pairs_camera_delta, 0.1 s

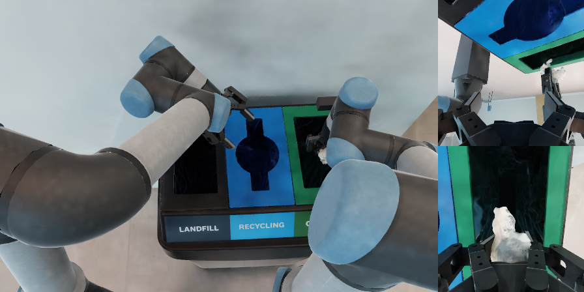R 298 13 1051, 2 44 90, 100 -5 1, 33. L 56 -34 944, 71 64 31, 53 -77 36, 85. Camera 1007, -2 -44 -90

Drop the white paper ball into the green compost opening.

R: position x=+0 y=+0 z=+0 grip=-33 | L: rotation rx=+0.1 ry=+0.0 rz=+0.0 grip=+1
